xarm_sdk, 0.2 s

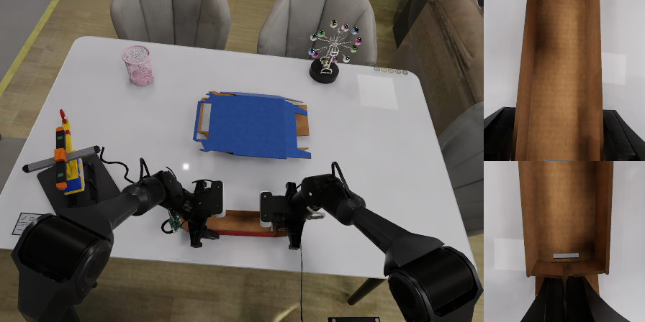R 292 -114 38, 1 18 -98, 100 1 1, 0. L 290 57 26, 1 -54 -84, -100 -2 0, 56. Camera 6 47 814, 51 -6 -86, 3 -100 9
right.set_servo_cartesian([291.7, -113.7, 38.3, 179.3, -10.2, 90.9])
right.set_gripper_position(0)
left.set_servo_cartesian([290.3, 56.9, 26.3, -179.7, -32.5, -89.2])
left.set_gripper_position(529)

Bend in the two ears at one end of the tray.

right.set_servo_cartesian([291.0, -123.5, 63.3, 179.8, -14.3, 90.9])
left.set_servo_cartesian([290.3, 56.9, 26.4, -179.6, -32.5, -89.3])
left.set_gripper_position(528)
